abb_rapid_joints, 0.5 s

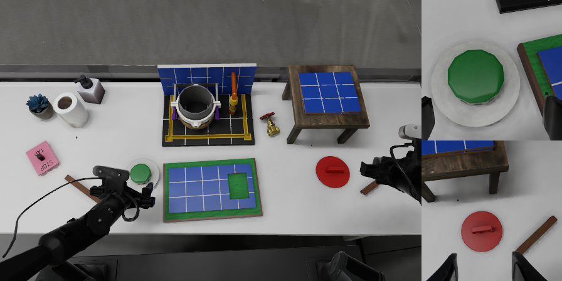R joints -31 47 -54 15 67 -23, 203 -358 282, 59 -10 -80, -16 -99 0, 37. L joints -34 71 -12 -61 -11 44, 232 204 83, 64 -17 -75, -22 -97 3, 82. Camera 3 5 849, 42 -1 -91, -2 -100 0
T_ROB_R: MoveAbsJ [-31.4,46.9,-54.3,14.6,66.6,-22.6], vmax, fine, tool0;
T_ROB_R: g_MoveTo 36.6;
T_ROB_L: MoveAbsJ [-33.9,71.4,-12.4,-61.0,-10.9,44.0], vmax, fine, tool0;
T_ROB_L: g_MoveTo 81.9;

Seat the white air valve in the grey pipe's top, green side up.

T_ROB_R: g_MoveTo 36.9;
T_ROB_L: MoveAbsJ [-34.0,73.4,-12.1,-63.2,-13.0,45.6], vmax, fine, tool0;
T_ROB_L: g_MoveTo 82.3;
